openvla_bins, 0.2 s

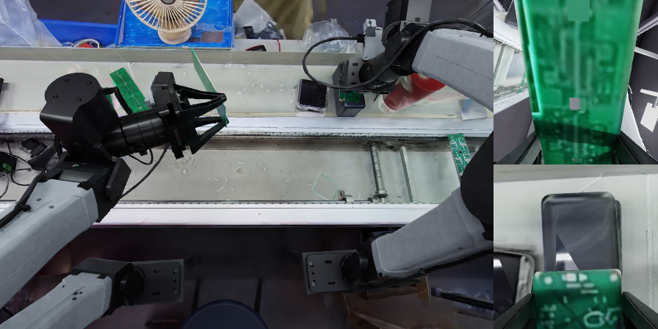R 259 -195 604, -2 -10 99, 100 4 3, 58. L -46 -87 403, 92 -30 23, 1 -59 -80, 46. Camera 684, 3 -30 -95

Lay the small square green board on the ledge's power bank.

128 128 128 128 128 128 194 128 128 126 129 128 128 91
